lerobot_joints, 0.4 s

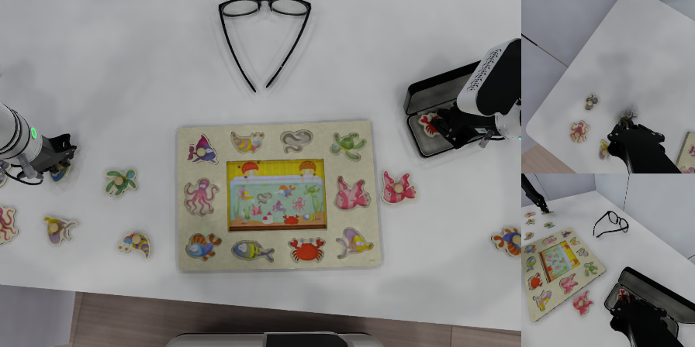R joints 33 93 -106 -47 -103 -57 116, 424 -234 32, 27 38 -88, 82 -58 0, 12. L joints -40 -80 137 63 109 61 -237, 354 339 36, 7 5 -100, 50 -86 0, 12. Camera 151 2 852, 23 4 -97, 1 -100 -4
{"right_j1.pos": 32.9, "right_j2.pos": 93.1, "right_j3.pos": -106.0, "right_j4.pos": -47.2, "right_j5.pos": -102.7, "right_j6.pos": -56.7, "right_j7.pos": 115.7, "right_grip.pos": 19, "left_j1.pos": -40.5, "left_j2.pos": -80.1, "left_j3.pos": 137.3, "left_j4.pos": 62.7, "left_j5.pos": 109.2, "left_j6.pos": 61.4, "left_j7.pos": -237.3, "left_grip.pos": 20}

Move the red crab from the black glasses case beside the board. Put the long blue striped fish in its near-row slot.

{"right_j1.pos": 18.2, "right_j2.pos": 88.2, "right_j3.pos": -109.5, "right_j4.pos": -75.2, "right_j5.pos": -109.4, "right_j6.pos": -57.7, "right_j7.pos": 130.8, "right_grip.pos": 0, "left_j1.pos": -42.4, "left_j2.pos": -80.5, "left_j3.pos": 143.7, "left_j4.pos": 85.2, "left_j5.pos": 117.8, "left_j6.pos": 64.0, "left_j7.pos": -238.7, "left_grip.pos": 0}
